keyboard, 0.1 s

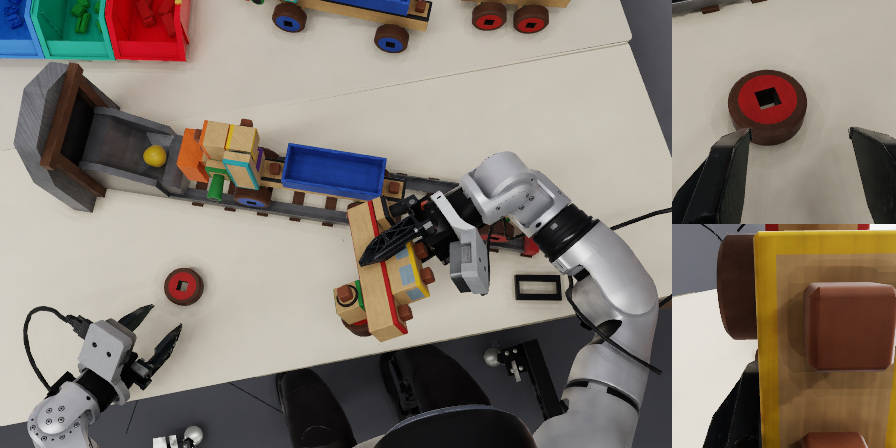R 43 634 104, -83 24 -51, -44 -84 31, 31. L -226 762 54, 48 50 72, 85 -5 -52, 43. Camera 822, 0 97 23, 100 0 0

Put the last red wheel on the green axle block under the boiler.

R> x31 L> a2 f2 q1
